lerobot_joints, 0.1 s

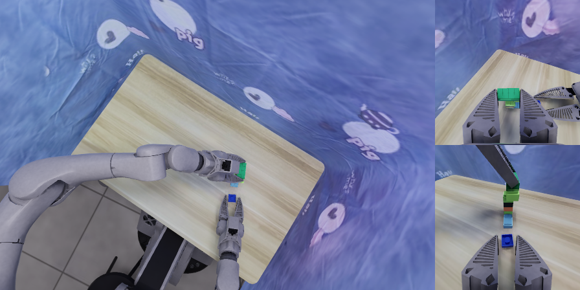R joints -100 -12 -4 -143 1 -67 10, 427 -157 34, 66 20 -72, 29 -96 0, 49. L joints 5 31 75 -94 -55 53 -20, 549 -128 143, 19 -60 -78, -95 -31 1, 61. Camera 498 -51 1012, 11 5 -99, 43 -90 0
{"right_j1.pos": -100.0, "right_j2.pos": -11.9, "right_j3.pos": -4.1, "right_j4.pos": -142.7, "right_j5.pos": 1.2, "right_j6.pos": -66.8, "right_j7.pos": 9.8, "right_grip.pos": 41, "left_j1.pos": 4.6, "left_j2.pos": 30.6, "left_j3.pos": 74.5, "left_j4.pos": -94.5, "left_j5.pos": -54.7, "left_j6.pos": 53.1, "left_j7.pos": -19.6, "left_grip.pos": 51}

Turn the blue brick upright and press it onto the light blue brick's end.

{"right_j1.pos": -99.3, "right_j2.pos": -11.8, "right_j3.pos": -4.5, "right_j4.pos": -141.5, "right_j5.pos": 1.1, "right_j6.pos": -65.9, "right_j7.pos": 9.7, "right_grip.pos": 42, "left_j1.pos": 4.6, "left_j2.pos": 30.6, "left_j3.pos": 74.5, "left_j4.pos": -94.5, "left_j5.pos": -54.7, "left_j6.pos": 53.1, "left_j7.pos": -19.6, "left_grip.pos": 46}
